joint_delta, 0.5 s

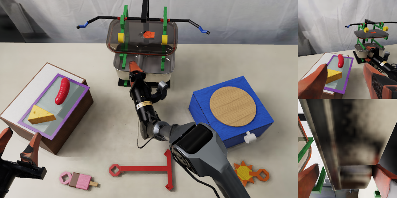R joints 41 145 -84 29 -61 77, 525 34 99, 96 29 4, 3 3 -100, 91. L joints -12 18 -28 10 26 -10, 193 255 319, 97 -18 -18, -19 -98 -2, 59. Camera -20 -20 849, 50 0 -86, 1 -100 0

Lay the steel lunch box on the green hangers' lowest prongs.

R502508497503511494501 L500500500500500500501
